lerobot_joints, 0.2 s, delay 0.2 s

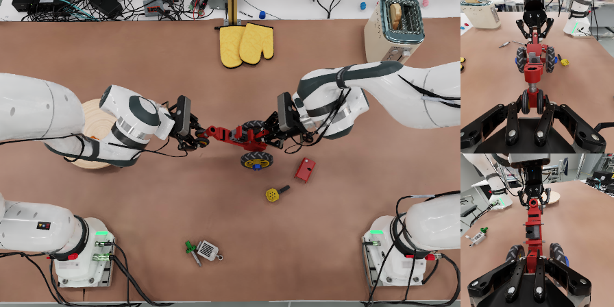R joints 2 8 45 -142 99 152 -133, 317 -75 149, -2 76 -65, 100 -1 -5, 17. L joints -5 3 -42 -146 -89 155 127, 319 119 138, -2 -66 -75, -100 2 2, 55. Camera -84 15 1045, 36 1 -93, -1 -100 -1
{"right_j1.pos": 1.7, "right_j2.pos": 7.7, "right_j3.pos": 45.1, "right_j4.pos": -142.0, "right_j5.pos": 99.1, "right_j6.pos": 151.8, "right_j7.pos": -133.4, "right_grip.pos": 19, "left_j1.pos": -5.3, "left_j2.pos": 3.5, "left_j3.pos": -42.0, "left_j4.pos": -146.1, "left_j5.pos": -89.4, "left_j6.pos": 154.9, "left_j7.pos": 126.8, "left_grip.pos": 61}

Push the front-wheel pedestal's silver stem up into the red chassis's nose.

{"right_j1.pos": 1.7, "right_j2.pos": 7.7, "right_j3.pos": 45.1, "right_j4.pos": -142.0, "right_j5.pos": 99.1, "right_j6.pos": 151.8, "right_j7.pos": -133.4, "right_grip.pos": 0, "left_j1.pos": -5.7, "left_j2.pos": 2.5, "left_j3.pos": -42.2, "left_j4.pos": -146.3, "left_j5.pos": -89.2, "left_j6.pos": 154.8, "left_j7.pos": 125.1, "left_grip.pos": 16}
